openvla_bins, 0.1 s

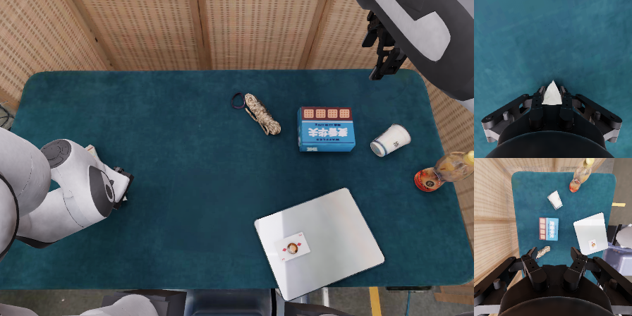R 268 -197 590, 2 38 93, 1 93 -38, 74. L -348 114 877, 2 37 93, -33 88 -35, 34. Camera 868, -2 -38 -93

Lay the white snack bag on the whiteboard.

128 128 128 128 128 128 223 127 126 122 128 128 128 1
